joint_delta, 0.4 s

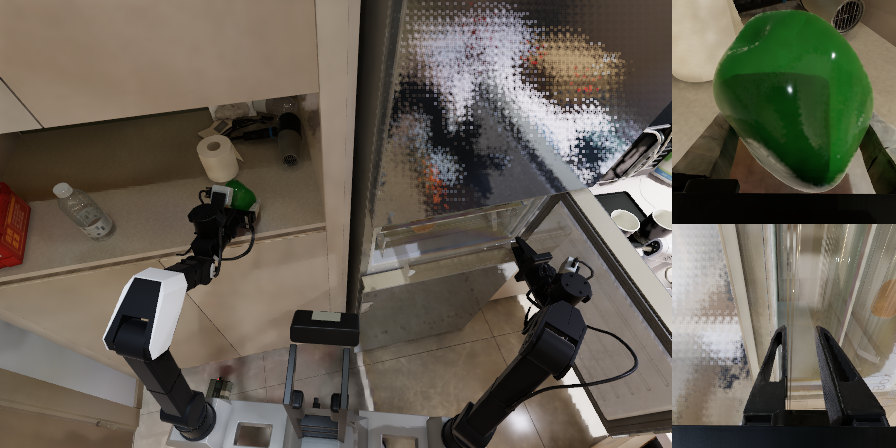R joints -38 105 -35 -74 52 92, 403 -459 272, 96 26 -4, -4 -1 -100, 21. L joints -8 95 -55 -34 1 2, 474 255 315, 96 -14 -23, -14 -99 -1, 80. Camera -94 -30 1048, 57 4 -82, 6 -100 -1

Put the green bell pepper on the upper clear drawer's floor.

R448470544499547495479 L500498500502500500459
